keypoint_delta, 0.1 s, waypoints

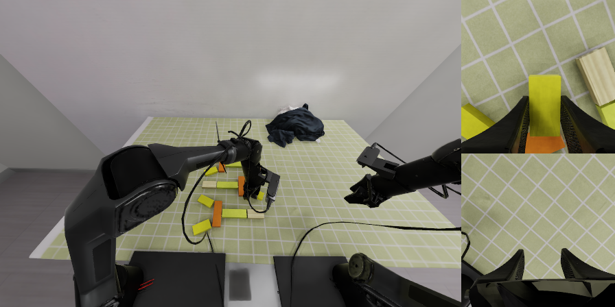R 394 387 188, -16 97 18, 76 1 65, 45. L 100 465 231, 22 97 -12, -45 -1 -89, 29. Camera 504, 1 73 68, 100 -1 0

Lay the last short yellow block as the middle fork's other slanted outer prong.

R500500500496499497503499503 L500509499515500530489499479
